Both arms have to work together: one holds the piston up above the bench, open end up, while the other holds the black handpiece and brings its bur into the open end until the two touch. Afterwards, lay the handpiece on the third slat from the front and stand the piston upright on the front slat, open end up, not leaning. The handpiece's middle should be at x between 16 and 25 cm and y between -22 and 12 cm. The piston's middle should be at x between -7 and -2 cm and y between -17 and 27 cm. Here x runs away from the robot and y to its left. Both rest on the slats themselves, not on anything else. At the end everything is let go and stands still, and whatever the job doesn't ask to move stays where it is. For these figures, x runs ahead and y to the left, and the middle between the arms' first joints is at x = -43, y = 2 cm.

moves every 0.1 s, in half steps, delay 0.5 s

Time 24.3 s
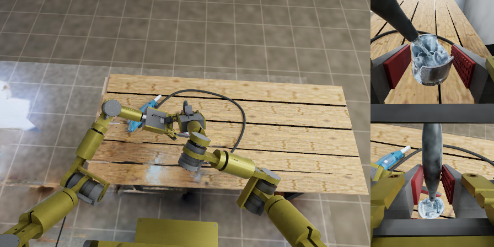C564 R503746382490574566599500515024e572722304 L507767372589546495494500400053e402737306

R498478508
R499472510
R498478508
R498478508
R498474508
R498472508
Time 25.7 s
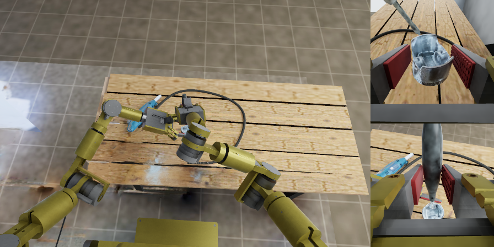C564 R502736385489575565599501516024e570714306 L507767372589546495494500400053e401737306

L451556443500506500490e454556459
L435574412500508500490e434576436
L431582382500512500490e425580420
L434578361500516502490e425572412
L444564357498516502490e431558414
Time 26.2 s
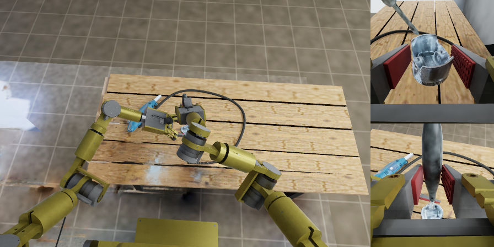C564 R502736385489575566599501516024e570714307 L505769369589545494493500400053e398741303

L455546376498514500490e444540427
L473526419498510500490e467522454
L488510469e487508483
L500502494
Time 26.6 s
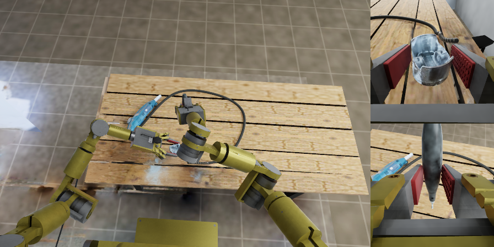C564 R502736385489575566599501516024e570714307 L491784346588545487484501401053e385754290

hold
hold
hold
R506506504498504502490e502500500
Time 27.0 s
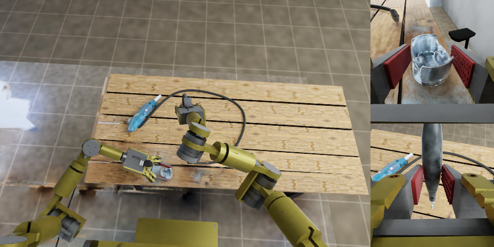C564 R502736385489575566599501516024e570714307 L485791328587546480477500403053e377761279

R519528509490512507490e508500502
R537554516481524513490e516500503
R557576521473536520490e524500505
R571592522467548526490e530500504
R581602517462558530490e534500506
R587608507458564532490e536498506
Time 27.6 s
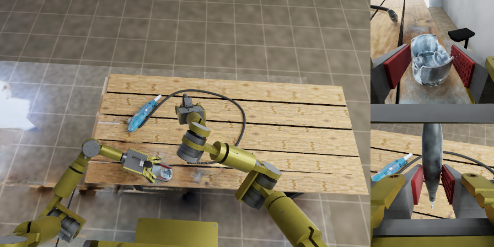C564 R504739386490577564599504511024e572714307 L485791328587546480477500403053e376761278

R586604497456572535490e540498504
R584598491456576537490e540498504
R573590484456578537490e542498502
R563576480458576534490e538496502
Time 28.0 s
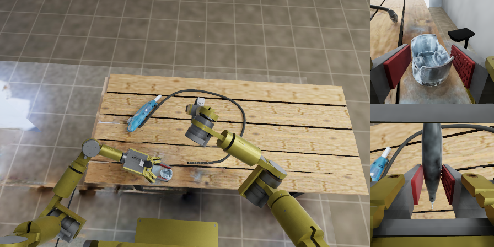C564 R518759390493589545594521473024e577714308 L485791328587546480477500403053e376761278

R549560481462572532490e536496500
R541550482466564528490e530496500
R531536486471552522490e524496501
R522524491479540515490e516494501
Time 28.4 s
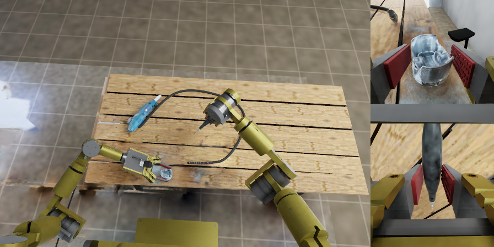C564 R535781388485597518554524419024e586714308 L485791328587546480477500403053e376761278

R514512495488522509490e510498499
R506506498496506502490e502498500
hold
hold
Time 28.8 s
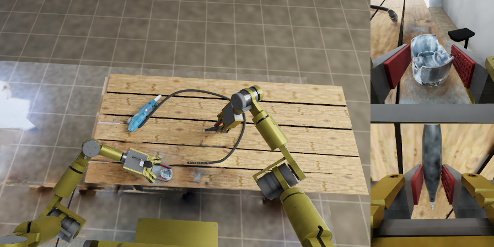C564 R543792384469595504505505400024e592713308 L485791328587546480477500403053e376761278

hold
hold
R500502500 L498504500
R500506500 L500506500
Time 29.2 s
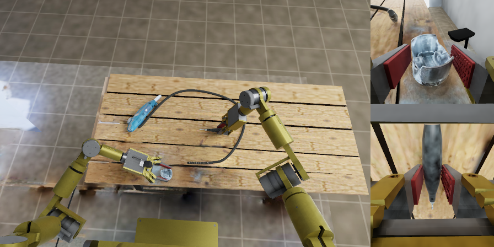C564 R545793383466594502495500400024e594713308 L485791328587546480477500403053e376761278

R500508500 L500508500
R500508500 L500508500
R500506500 L500506500
R500506500 L500506500
R500504500 L500504500
R500504500 L500504500
R500506500 L500504500
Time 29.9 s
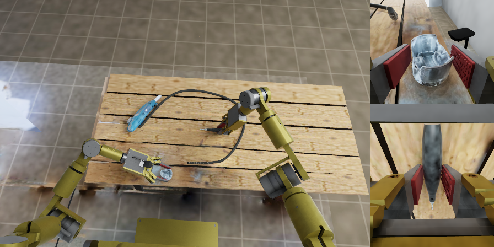C564 R545794384466594502494500400024e594713308 L485792328586546480477500403053e376761278

R500506500 L500504500
R500504500 L500506500
R500504500 L500504500
R500504498 L500504500
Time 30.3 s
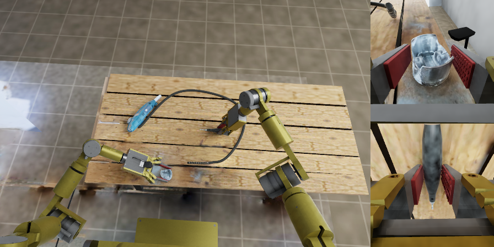C564 R545795384466594502494500400024e594713308 L485793328586546479477500403053e376762278

R500506498e508494502 L500504500
R500506500e508492504 L500504500
R504504502 L500506500
R502504500 L500506500
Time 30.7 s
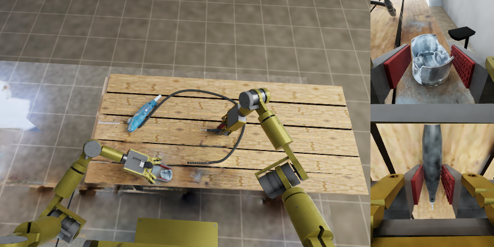C564 R545796384465594502494500400024e594713308 L485794328586546479477500403053e377762278

hold
hold
hold
hold
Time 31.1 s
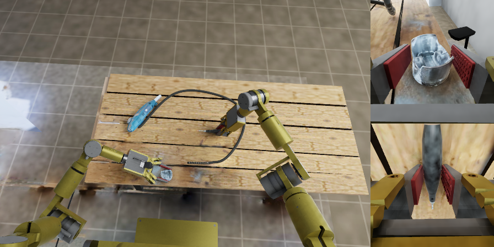C564 R544797384465594502494500400024e594713309 L485795328587545479477500403053e377762278

R500502500500500500523 L500500500500500500524
R500502500500500500523 L500500500500500500524
R500500500500500500519 L500500500500500500520
L500500500500500500506
hold
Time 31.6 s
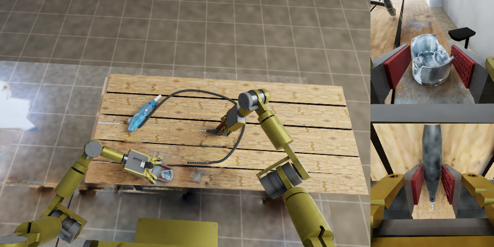C564 R544797384465594502494500400024e594713309 L485795328587545479477500403053e377762278

hold
hold
R500488500 L498488500
R500476500 L498478500
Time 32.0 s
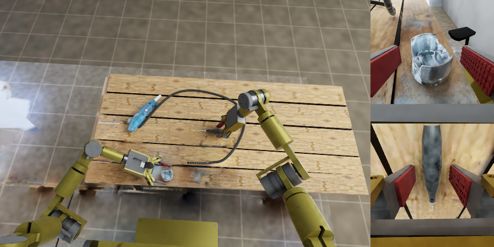C564 R544797384465594502494500400045e595713309 L485795328587545479477500403075e377762278

R502480500 L498480500
R502478500 L496480502
R502474500 L494478502
R504472502 L494476502
R502472502 L494476502
R502478500 L494482502
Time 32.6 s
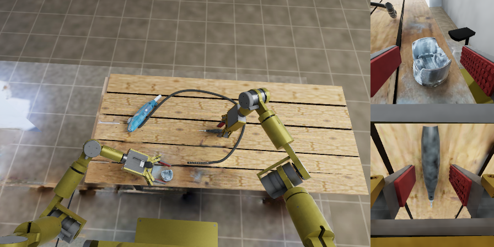C564 R545795383466594502495500400045e595712309 L485792328587545480477500403075e376762278

R502478500 L492482502
R504474500 L490478503
R504478502 L492482502
R502490502 L496492502
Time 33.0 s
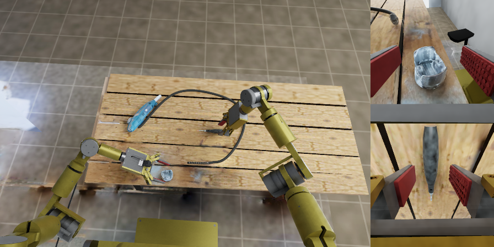C564 R546789383466594502495500400045e596711309 L484787328587546479477500403075e375761279

hold
hold
hold
hold
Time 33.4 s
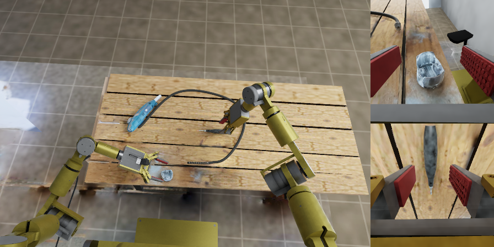C564 R546784383466594502495500400045e597709309 L482784328587546479477500403075e374760280

hold
hold
hold
hold
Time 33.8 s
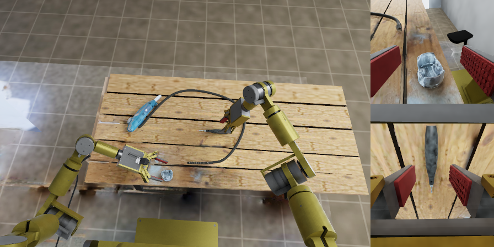C564 R546784383466594502495500400045e597709310 L482783328587546479477500403075e374760280

hold
hold
hold
hold
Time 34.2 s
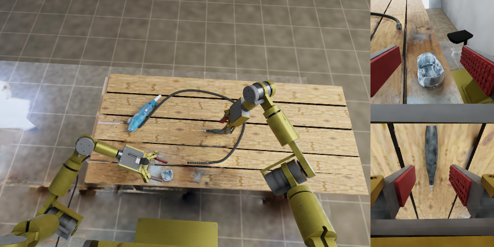C564 R546784383466594502495500400045e597709310 L482783328587546479477500403075e374760280

hold
hold
hold
hold
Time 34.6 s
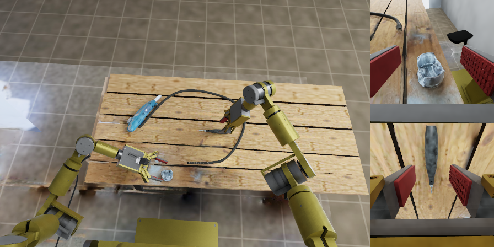C564 R546784383466594502495500400045e597709310 L482783328587546479477500403075e374760280

done
